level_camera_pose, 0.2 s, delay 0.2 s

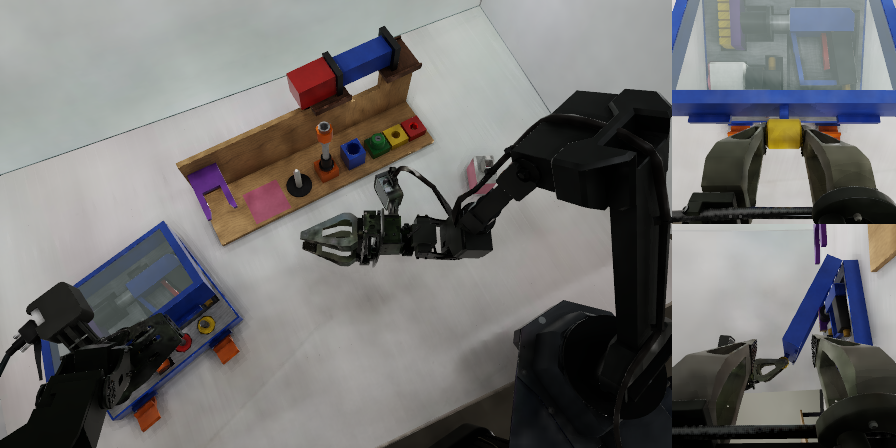R -45 613 205, -100 0 1, 0 100 -4, 45. L -271 605 40, -20 95 23, 76 0 65, 28. Camera 763, -1 94 35, 100 1 0
R489653301400500501500600496045 L432651260480595523576500565028

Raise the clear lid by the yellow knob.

R489653301400500501500600496044 L429645264477594527576500565000
